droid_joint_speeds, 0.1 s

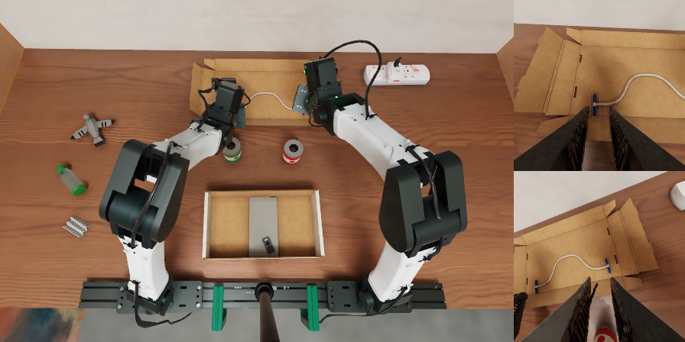R joints 18 116 83 -19 8 27, 509 -119 113, 63 4 -78, -16 -97 -18, 26. L joints -22 120 73 1 -14 -18, 510 104 58, 71 0 -70, 2 -100 3, 30. Camera 65 30 790, 32 -1 -95, 0 -100 1

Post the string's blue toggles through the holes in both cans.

[-0.01, 0.08, -0.08, 0.17, -0.01, -0.14, 0.73, 0.01, 0.00, -0.02, 0.02, 0.04, 0.05, 0.70]
